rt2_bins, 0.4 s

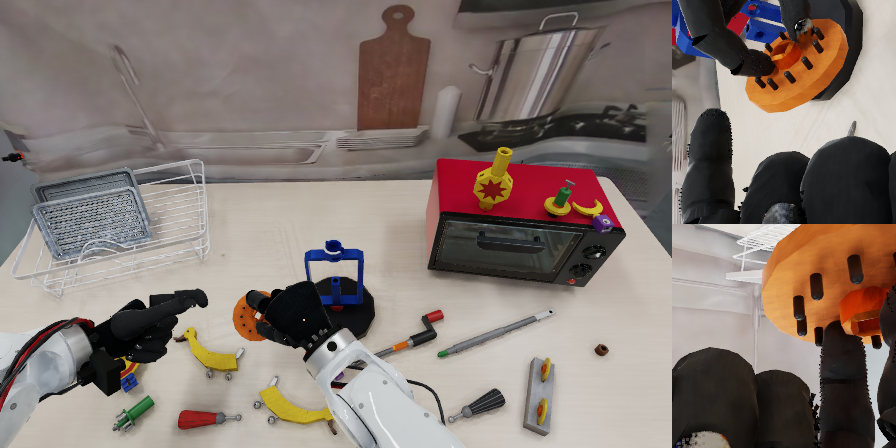R 412 140 146, 10 81 -58, -88 -20 -44, 18, tips -2 -143 190, 4 -169 185, -4 -127 90, 6 -125 86, 10 -127 69. L 388 214 220, 20 -96 19, 57 -5 -82, 31, tips -28 141 189, -22 173 183, -11 134 94, -1 132 79, 10 126 67. Camera 95 -10 697, 69 2 -72, 0 -100 -3

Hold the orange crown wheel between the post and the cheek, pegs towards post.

0 132 136 130 130 124 125 255 128 128 128 128 128 128 128 128 128 128 128 128 128 128 128 129 135 130 129 129 133 171 128 128 128 128 128 128 128 128 128 128 128 128 128 128 128
